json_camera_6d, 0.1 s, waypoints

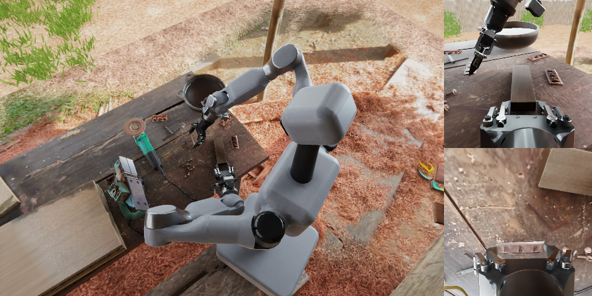R -161 -36 1423, -52 58 62, 35 81 -47, 83. L 0 75 1370, -14 -57 81, 99 -13 9, 46. Camera 1228, 1 -51 -86
{"right": {"position": [-0.161, -0.036, 1.423], "rotation": [0.781, 0.031, 0.624, 0.345, 0.811, -0.472], "gripper": 0.083}, "left": {"position": [0.000, 0.075, 1.370], "rotation": [-0.054, -0.812, -0.582, 0.988, -0.127, 0.085], "gripper": 0.046}}

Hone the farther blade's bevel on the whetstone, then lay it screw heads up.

{"right": {"position": [-0.153, -0.032, 1.415], "rotation": [0.786, 0.013, 0.618, 0.360, 0.803, -0.474], "gripper": 0.061}, "left": {"position": [0.000, 0.075, 1.370], "rotation": [-0.056, -0.810, -0.583, 0.989, -0.125, 0.080], "gripper": 0.000}}
